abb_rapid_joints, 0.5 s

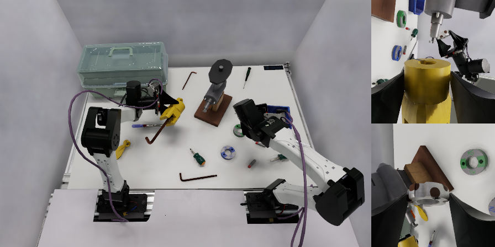R joints 33 67 54 -42 40 106, 302 -206 188, 72 -30 -63, -69 -19 -70, 58. L joints -8 112 59 26 71 -72, 374 82 155, 17 -97 -15, 16 -13 98, 63. Camera -167 25 946, 50 2 -87, -1 -100 -2
T_ROB_R: MoveAbsJ [32.6,67.1,54.1,-42.3,39.5,106.4], vmax, fine, tool0;
T_ROB_R: g_MoveTo 58.5;
T_ROB_L: MoveAbsJ [-7.8,112.3,59.4,26.5,70.7,-72.4], vmax, fine, tool0;
T_ROB_L: g_MoveTo 62.6;

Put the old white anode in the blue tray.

T_ROB_R: MoveAbsJ [9.4,71.0,63.3,-54.3,18.1,89.4], vmax, fine, tool0;
T_ROB_R: g_MoveTo 16.8;
T_ROB_L: g_MoveTo 21.0;
